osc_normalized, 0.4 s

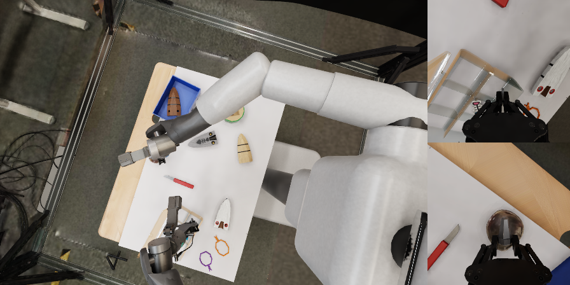R 551 -8 71, 27 16 -95, 56 -83 2, 26. L 346 222 65, -23 -10 -97, -90 -36 25, 3. Camera 325 -62 927, 2 -6 -100, -97 -25 -1

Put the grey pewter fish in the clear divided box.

[-0.003, 0.002, 0.003, 0.001, -0.002, 0.008, -0.12, 0.004, 0.001, -0.081, 0.000, 0.000, 0.000, 1.00]
